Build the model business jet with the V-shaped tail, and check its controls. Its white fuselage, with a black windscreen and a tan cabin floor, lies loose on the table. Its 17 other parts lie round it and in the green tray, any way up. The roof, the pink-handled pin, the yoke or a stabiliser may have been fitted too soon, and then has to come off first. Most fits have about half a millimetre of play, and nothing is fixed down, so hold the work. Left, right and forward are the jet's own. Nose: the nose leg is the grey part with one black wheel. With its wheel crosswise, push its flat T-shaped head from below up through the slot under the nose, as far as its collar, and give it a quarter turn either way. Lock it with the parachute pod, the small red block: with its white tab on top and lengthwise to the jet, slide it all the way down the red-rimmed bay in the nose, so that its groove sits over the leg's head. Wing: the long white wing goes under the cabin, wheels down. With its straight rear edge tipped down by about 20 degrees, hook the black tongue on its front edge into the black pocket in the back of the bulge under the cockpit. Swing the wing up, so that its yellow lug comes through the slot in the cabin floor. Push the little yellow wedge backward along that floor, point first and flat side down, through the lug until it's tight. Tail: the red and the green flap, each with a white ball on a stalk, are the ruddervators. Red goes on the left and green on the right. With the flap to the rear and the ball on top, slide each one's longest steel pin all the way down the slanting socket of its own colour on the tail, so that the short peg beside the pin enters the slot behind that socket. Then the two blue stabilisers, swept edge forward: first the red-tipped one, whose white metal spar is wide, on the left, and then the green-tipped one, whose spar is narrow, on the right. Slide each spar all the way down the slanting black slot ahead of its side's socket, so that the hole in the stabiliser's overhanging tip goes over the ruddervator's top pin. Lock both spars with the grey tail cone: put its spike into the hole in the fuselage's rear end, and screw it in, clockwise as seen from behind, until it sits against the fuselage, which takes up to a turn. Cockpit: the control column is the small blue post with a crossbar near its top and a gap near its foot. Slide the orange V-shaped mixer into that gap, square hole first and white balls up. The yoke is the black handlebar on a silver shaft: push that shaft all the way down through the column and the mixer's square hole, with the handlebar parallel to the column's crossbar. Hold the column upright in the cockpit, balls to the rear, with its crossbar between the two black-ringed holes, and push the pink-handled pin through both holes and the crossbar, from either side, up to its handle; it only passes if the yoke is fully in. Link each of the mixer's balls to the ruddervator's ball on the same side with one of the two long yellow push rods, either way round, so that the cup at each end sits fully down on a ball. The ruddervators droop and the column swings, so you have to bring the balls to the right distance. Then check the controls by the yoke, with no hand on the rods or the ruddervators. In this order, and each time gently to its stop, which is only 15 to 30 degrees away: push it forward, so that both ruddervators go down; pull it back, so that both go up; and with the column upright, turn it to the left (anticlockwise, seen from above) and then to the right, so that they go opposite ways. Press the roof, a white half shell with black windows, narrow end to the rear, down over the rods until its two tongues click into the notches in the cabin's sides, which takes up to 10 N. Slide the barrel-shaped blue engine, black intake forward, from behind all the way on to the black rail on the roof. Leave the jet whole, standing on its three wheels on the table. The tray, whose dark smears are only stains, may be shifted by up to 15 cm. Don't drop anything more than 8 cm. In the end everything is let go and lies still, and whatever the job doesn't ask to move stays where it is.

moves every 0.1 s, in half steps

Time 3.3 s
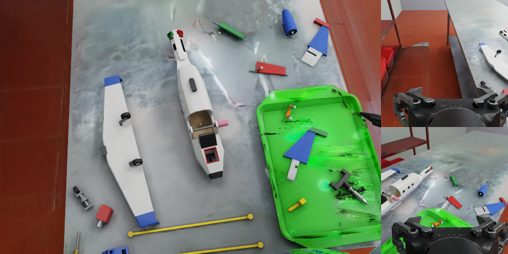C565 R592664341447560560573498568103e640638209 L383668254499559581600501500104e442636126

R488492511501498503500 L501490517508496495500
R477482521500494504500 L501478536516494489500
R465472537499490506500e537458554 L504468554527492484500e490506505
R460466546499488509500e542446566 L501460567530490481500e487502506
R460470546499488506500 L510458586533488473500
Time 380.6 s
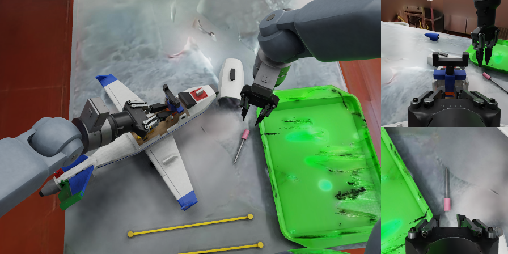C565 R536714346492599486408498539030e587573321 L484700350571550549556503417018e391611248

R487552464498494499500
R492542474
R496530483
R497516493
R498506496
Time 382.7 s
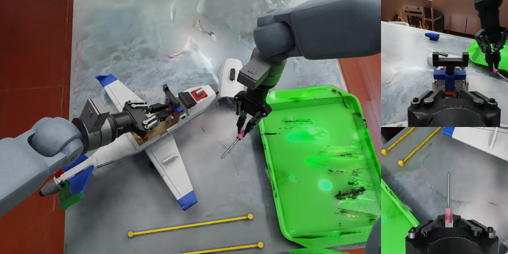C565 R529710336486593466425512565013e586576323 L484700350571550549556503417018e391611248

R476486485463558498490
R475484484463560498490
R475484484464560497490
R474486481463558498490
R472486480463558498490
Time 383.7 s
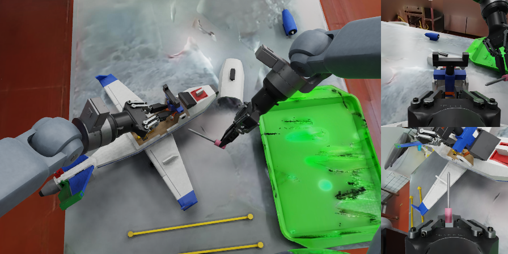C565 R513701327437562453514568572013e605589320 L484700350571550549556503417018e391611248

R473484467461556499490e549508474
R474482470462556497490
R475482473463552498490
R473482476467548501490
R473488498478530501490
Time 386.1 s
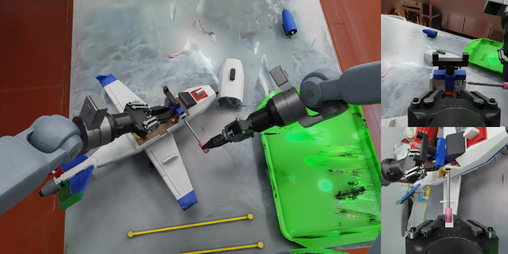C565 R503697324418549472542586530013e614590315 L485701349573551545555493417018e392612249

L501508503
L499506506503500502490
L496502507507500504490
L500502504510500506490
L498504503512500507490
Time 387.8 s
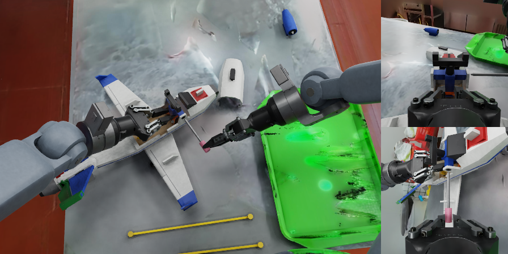C565 R504696325418549471541586530013e614590315 L485705350571551549555502417018e392613250

hold
hold
R498500503
R495500508
R493500512
R493500512
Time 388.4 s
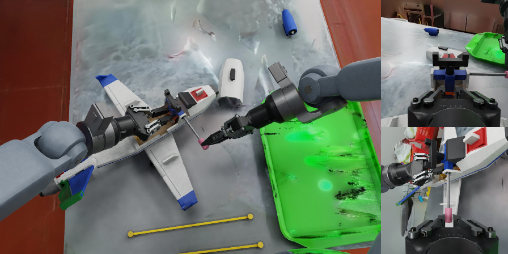C565 R503696326418549471541586530013e613590316 L485705350571551549555502417018e392613250

R493500512
R492500514e478494512
R492500514e475492513
R492500514
R495500511
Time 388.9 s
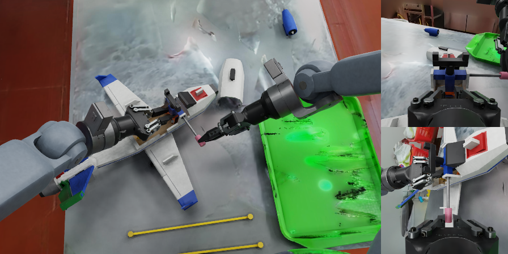C565 R501697329418549471541586530013e609589318 L485705350571551549556502417018e392613250

R497500508
hold
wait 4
R502500508500494500490
R503500514500488500490
R499498513498496499490
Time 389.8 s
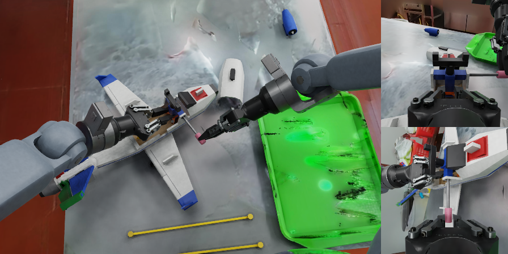C565 R501696330419549467540586531014e606589320 L485705350571551549556502417018e392613250

R492498509497506498490e483486504
R489498503497512498490e488482500
R488500497499512497490
R494500499500504500490
R500502500502494501490
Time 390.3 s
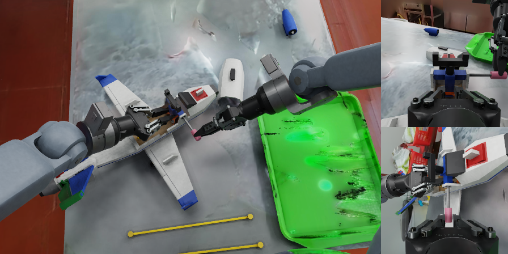C565 R499696332418550472542586528013e604587320 L485705350571551549555502417018e392613250

R504504505502488501490
R507504507503486502490
R500502512502492501490
R492502516e472494511
R487502520501504498490e470490510
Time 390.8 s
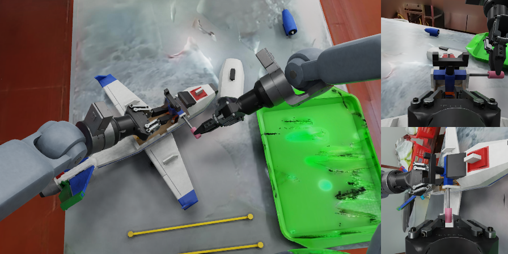C565 R498697334419549467539587531013e600588323 L485705350571551549556503417018e392613250

R485500524
R486498522
R486498522500504500490
R487498520
R489498517e480494506
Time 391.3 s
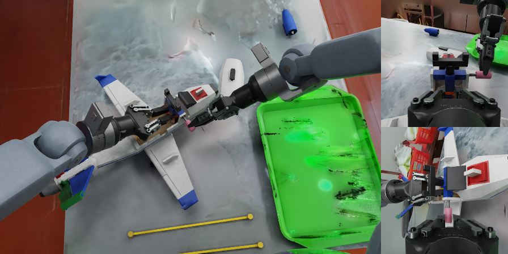C565 R495696339418549470540586530013e596588324 L485705350571551549556502417018e392613250

R494498510e482494506
R498498503
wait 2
R498498503
R496498507
R494498510
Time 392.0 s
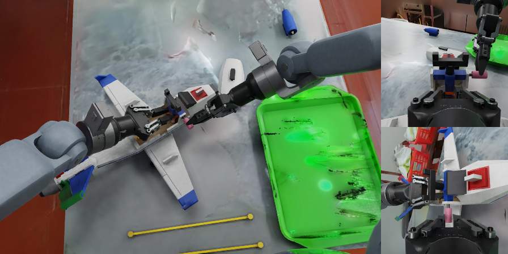C565 R494696340418549469541586530013e593587325 L485705350571551549555502417018e392613250

R493500512
R494500510500502500490
R494498510
R497498505e489494503
R498498503e490494501
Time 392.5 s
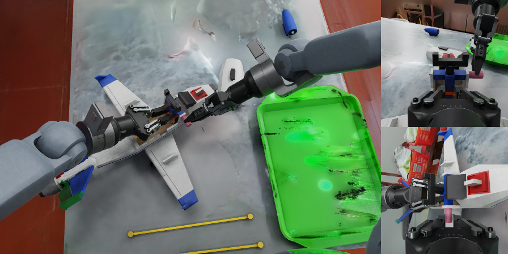C565 R493696342418549470541586530013e592587326 L485705350571551549556502417018e392613250

R500500504
R500498504
R500498504
R500498504
R500498504
R500498504
R500500504
R500500504
R500498504
R500500504
hold
R500500504500502500514 L500500500500500500514
R500500504500502500512 L501500498500500500508
R499500502500500500509 L501500498500500500506
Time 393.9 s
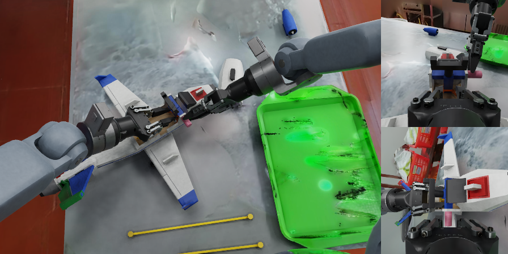C565 R492696343418549471541586530023e591587326 L485706349571551548555502417025e392613250

R501502491 L498498503
R501502491 L495498504
R502502489 L495498504
R502504489 L495498504
R519494495 L482488496
R537482502 L469478485
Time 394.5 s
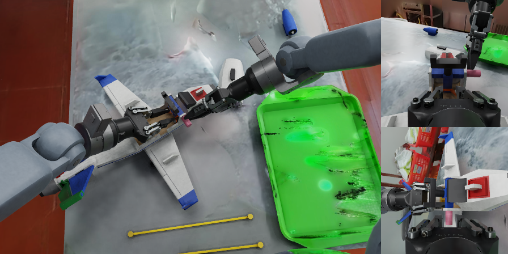C565 R494694344418549471541586530023e591585325 L483705348571551548555502417025e391612248

R536444510517480496500 L471458456501504503500
R521410511533458492500 L479442431500508504500
R496410518545446492514e437416480 L499452391497516508500
R485438517549440490514e413428488 L519474359496524510500
R486468510545442488521 L528500360496524510500
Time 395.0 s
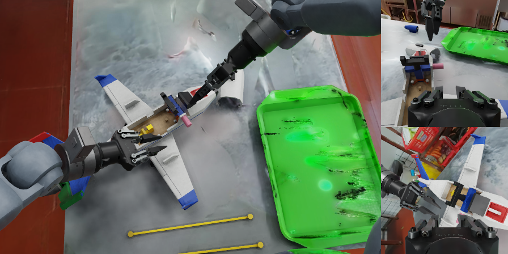C565 R496677347437566459524567571037e582570320 L481697323573558538544504410025e385604231

R484476514543448491513 L524512378497520508500
R488484509540450492519 L521518386497520508500
R486482508540450492513 L517518388496518510500
R485482509541450490519 L519518389496518510500
R483480508540448489513 L520518388496520507500
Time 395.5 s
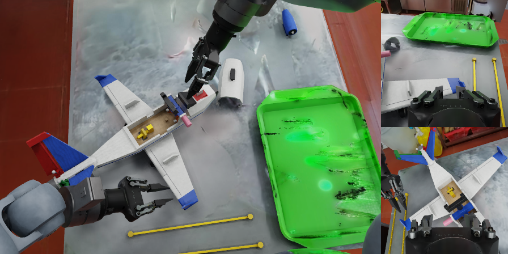C565 R493672350461585465488533594063e568561316 L485703293573565523527504404025e382603219

R483484508541446490519 L522538373495522508495
R485490509543446491513 L521556360496522510495
R486514508541446490513 L521560383496518507500e495522478
R487540502540448489507e476494492 L518556417495512504500
R494542494524466491500e499508506 L507540458498506503500
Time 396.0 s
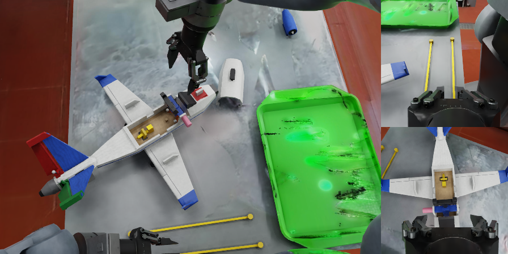C565 R489674354480597487447500585083e558555311 L488717266570571509511502401021e381606213

R495530485508484498500 L505524477
R504520493503494499500 L502508497
R506512490
R507510493
R506510494
R506508494
R506508494
R506508494
R506508494
R506508494
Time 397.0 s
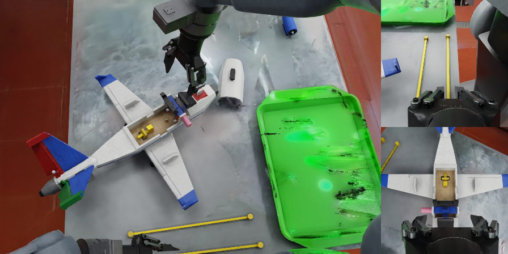C565 R488677353480597489443498582083e558555312 L489719264570571509511501401021e381607214

R506506494
R504504498
hold
hold
L521506504502502501500
L543510506
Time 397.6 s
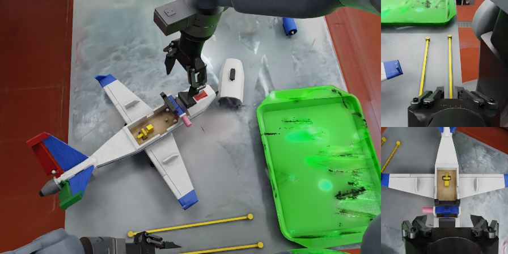C565 R489677352481597488443498582083e559556312 L491719266570571509510503401021e382608218

L554518500497502501500
L552524499
L536524499
L521522497
L507514500
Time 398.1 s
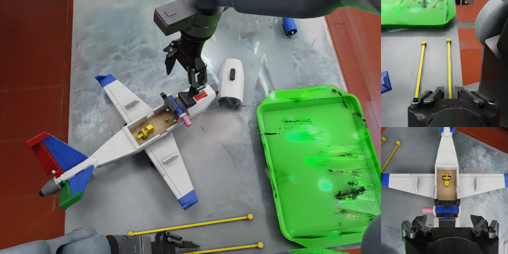C565 R489677353481597488443498582083e559556312 L501724266570571508510502400021e384612231

L501506498
L498502499499500502479
L498502499499500502479
L501502498500500500488
hold
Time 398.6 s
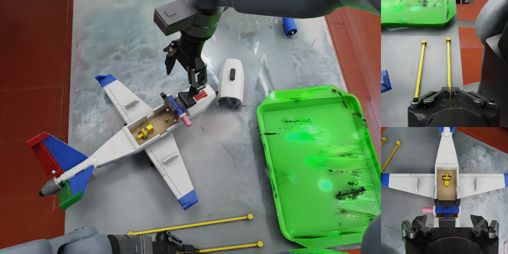C565 R489677353481597488443498582083e559556312 L501724266569572508510502401004e384612231

hold
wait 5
L498478499
L498454499
L479426527501494503496
L461410551501490503496
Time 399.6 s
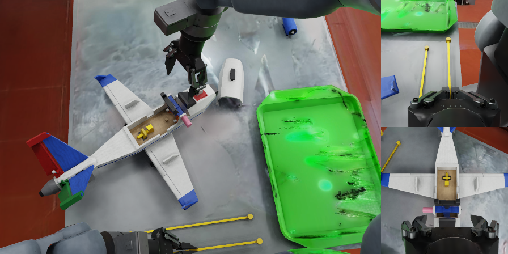C565 R489677353481597488443498582083e559556312 L498714268569572509512500401005e383607225

L451412568503486502496
L446424568503486502496
L444432567501486503496
L443432573501486503496
L443430573502486504496
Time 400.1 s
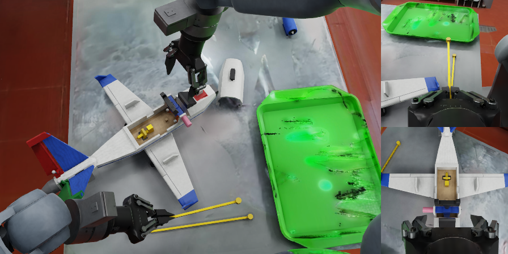C565 R489677353481597488443498582083e559556312 L485696284566573516524500403005e382599212

L441430572502484504496
L441430572502484504496
L441432572501486503496
L441430572501486503496
L441430572502486504496
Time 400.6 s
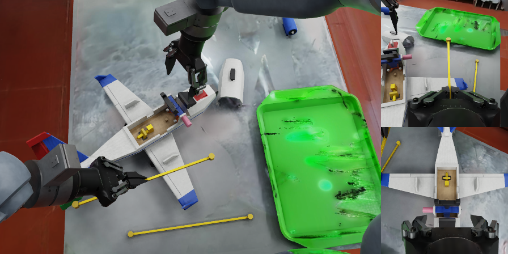C565 R489677353481597488443498582083e559556312 L471679300562575524536500407005e383594208

L442428570502486504496
L442430570501484503496
L428462585501482503496
L417492597501480503496
L420556591500480504496e507490556
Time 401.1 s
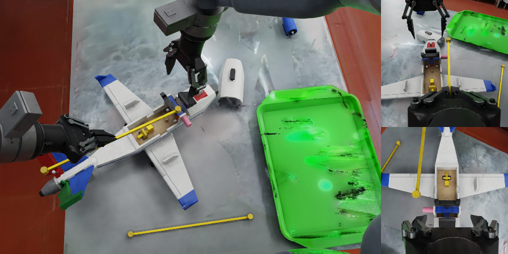C565 R489677353481597488443498582083e559556312 L455671320555576533549502413005e385590213

L429604581500480504496e506508567
L455610543496488502496
L477586519498494499496
L493558507
L496546502
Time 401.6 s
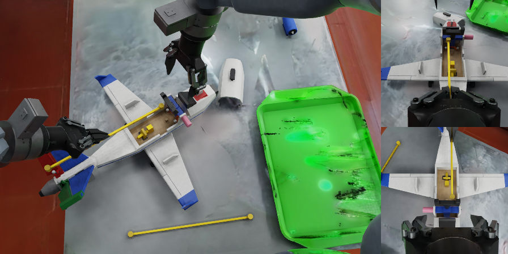C565 R489677353481597488443498582083e559556312 L447693328552577536555502417005e385594223

L499520502
L497506501
hold
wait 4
R487518490500502500495
R475534480500502500495
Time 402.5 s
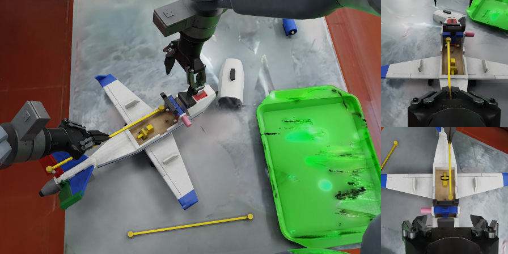C565 R487679352480597489444498583081e558556312 L447694328552577536555502417005e385594224

R471548470498500499493
R474550474498500499495e503536530
R484540483e516538531
R489528488
R493514496
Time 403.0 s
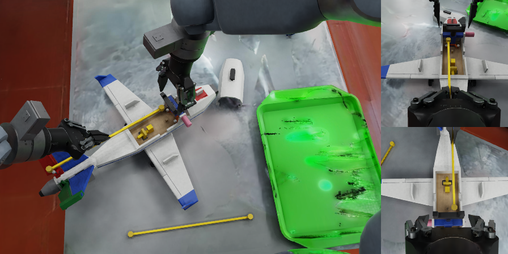C565 R483689348481597488444499583076e557562317 L447694328552577536555502417005e385594224

R497504498
R498500499500500500460
R498498499500500500460
R497498501500500500460
R497500501500500500460
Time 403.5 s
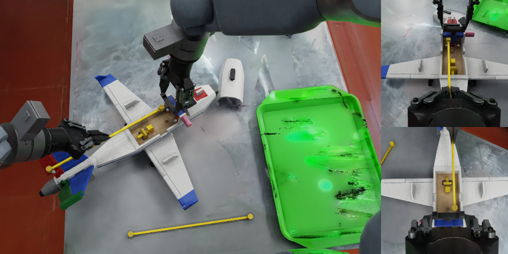C565 R483689348481597488444499583060e557563317 L447694328552577536555502417005e385594224

R498500499502500501460
R498500499502500501460
hold
hold
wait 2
R502498501493494507490 L500502500
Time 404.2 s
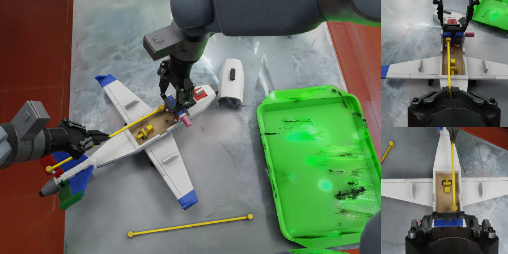C565 R483689348480597488443498582060e558563318 L447694328552577536555502417005e385594224

R503496502487488513490 L500504500
R504496505484488518490 L500508500
R504496505483486520490 L500510500
R506498506482484522490e544552532 L501510498
R506498506484484523490e540556530 L503508499
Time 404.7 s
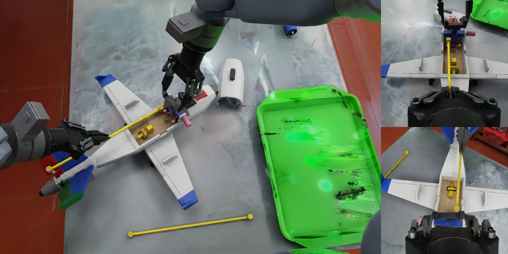C565 R485688349467590471433499574060e567572324 L447695329552577537556502417005e385595224

R506498506482486524490 L503510499499502502496
R506498506484484523490 L501510498
R506500506486486522490 L501508498
R504500505490488520490 L501508498
R504500505491490515490 L503506499
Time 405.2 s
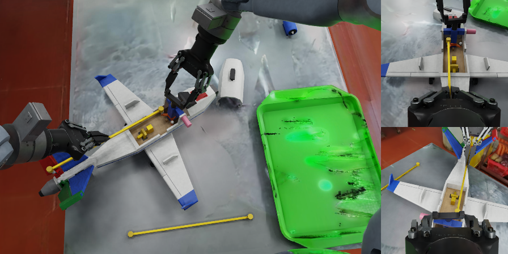C565 R487687350455578456425494566060e573584329 L447697329552578536555502417005e385595225

R502500504492492514490 L503506499
R501500503496496507490 L504504498
L504504498
L504502498
L502502497
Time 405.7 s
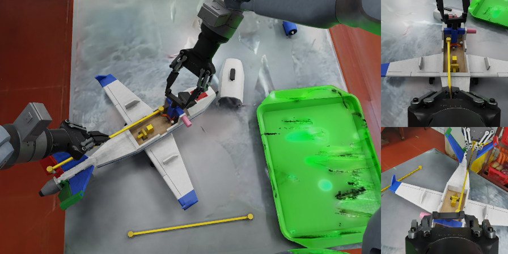C565 R487688351453575453424492564060e573588330 L447697329552578536555502417005e385595225

L504502498
L504502498
L504502498
L504502498
L504502498
L504502498
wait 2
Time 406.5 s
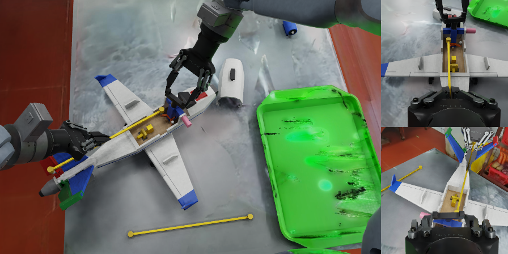C565 R487688351453575453423492564060e573588330 L447697329552578536555502417005e385595226

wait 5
L499504502
L497506501
L496508502
L496508502
L497508501
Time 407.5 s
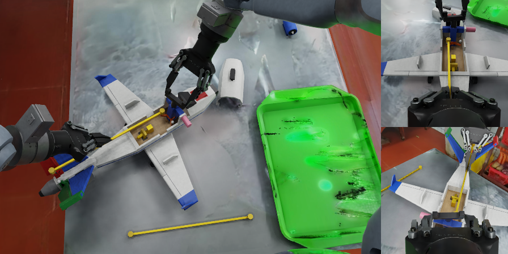C565 R487688351453575453423492564060e573588330 L447699329552578536555502416005e385596226

L497508501
L496508502
L497510501
L497508501
L497506501
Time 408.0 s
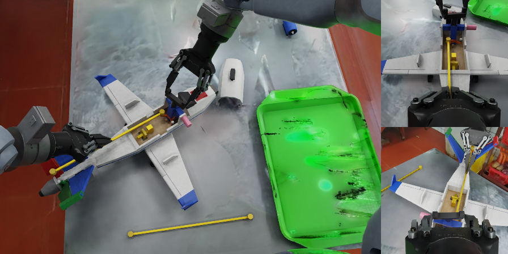C565 R487688351453575453423492564060e573588330 L447700329552578536555502417004e385596227

hold
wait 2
L497500501500498500514
L497500501500498500509
L500500500500500500507
hold
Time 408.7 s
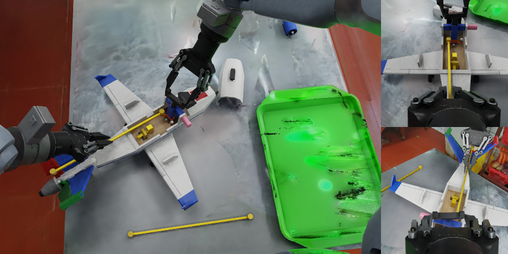C565 R487687351453575453423492564060e573588330 L447701329552578536555502417013e385596226

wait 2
L489482491
L477466484
L498476454497508508500
L530498422494518517500
L565520399492524521500
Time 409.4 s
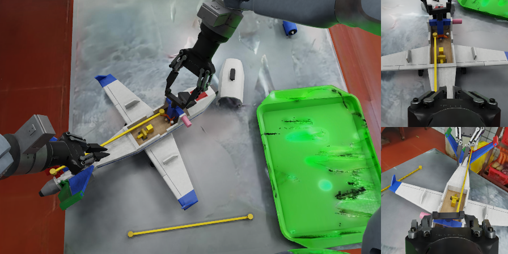C565 R487687351453575453423492564060e573588330 L448698318547583530548504413013e385593221

L576532396492526521500
L584538392489530521500
L583538396491530523500
L581538395491528523506
L581538392490528524506
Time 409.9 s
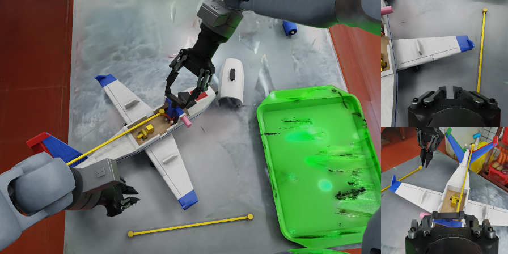C565 R487687351453575453423492564060e573588330 L466708293533593513526504403015e388588229

L570532407490526520505e541460582
L559524424492522514500e548458579
L531516453496512510500
L519510469499508506500
L509506485e523478524
